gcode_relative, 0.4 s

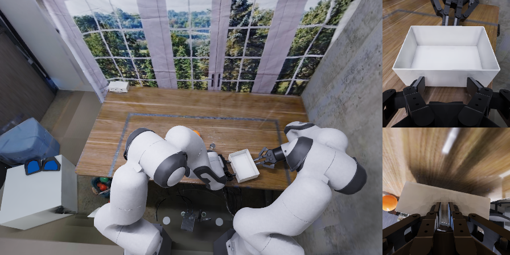R 420 -340 67, -14 80 -58, -91 -33 -24, 13. L 374 -192 54, 30 -76 -58, -93 -36 -2, 67. Camera -91 20 1156, 55 3 -83, 6 -100 1

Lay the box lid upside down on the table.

T1 G91 G1 X13.2 Y-10.4 Z-4.8 A-0.1 B-0.2 C-0.1 S13.2
T2 G91 G1 X13.2 Y-10.3 Z-5.6 A0.1 B0.0 C0.1 S66.9
